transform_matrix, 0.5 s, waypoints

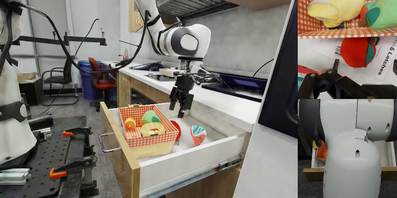R 554 23 151, -22 -1 -98, 12 99 -3, 88. Camera 240 -469 387, 35 89 -29, 94 -35 5
matrix: -0.968 0.121 -0.218 0.554 0.126 0.992 -0.007 0.023 0.215 -0.034 -0.976 0.151; gripper: 0.088

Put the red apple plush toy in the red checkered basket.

matrix: -0.968 0.119 -0.222 0.541 0.132 0.990 -0.045 0.016 0.214 -0.073 -0.974 0.061
